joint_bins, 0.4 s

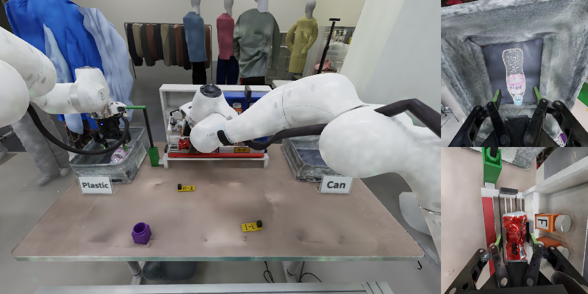R joints 29 44 13 -77 -21 149 -41, 675 125 88, 44 27 -86, 89 2 46, 70. L joints -6 23 11 -100 -6 123 10, 651 455 69, 0 -1 -100, 1 -100 1, 78. Camera -58 15 561, 83 -3 -55, -2 -100 2

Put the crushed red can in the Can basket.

128 128 128 127 128 128 129 28 128 117 129 142 131 103 126 228
